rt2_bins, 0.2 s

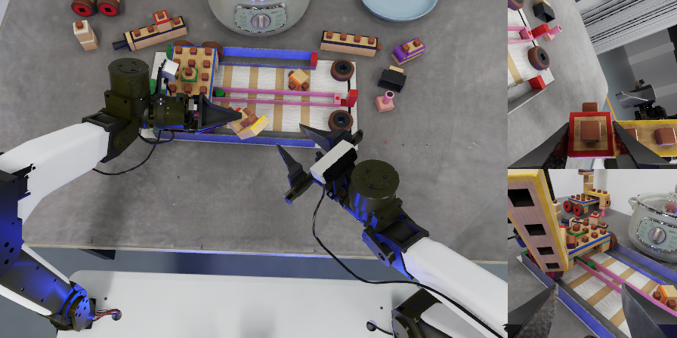R 290 -79 169, 72 66 -23, 68 -73 5, 49. L 334 24 161, 7 -98 -21, -35 -22 91, 31. Camera -2 -28 795, 35 2 -94, 3 -100 -1

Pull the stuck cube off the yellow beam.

0 121 137 122 127 123 133 112 129 127 129 125 130 128 255
